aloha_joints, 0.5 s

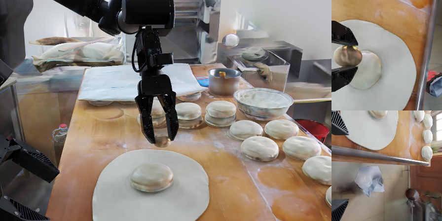R joints 41 -8 -60 -148 -8 60 59, 246 -471 163, 71 10 -70, 14 -99 0, 108. L joints -62 11 -69 -97 61 79 3, 403 -138 94, 13 -46 -88, -96 -27 0, 43. Camera 389 -865 487, 3 92 -40, 100 -3 0
[-1.086, 0.193, -1.206, -1.697, 1.060, 1.372, 0.045, 0.40, 0.723, -0.145, -1.047, -2.589, -0.132, 1.053, 1.032, 1.00]

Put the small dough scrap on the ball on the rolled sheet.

[-1.130, 0.066, -1.395, -1.548, 1.011, 1.219, -0.024, 0.35, 0.723, -0.145, -1.047, -2.589, -0.132, 1.053, 1.032, 1.00]
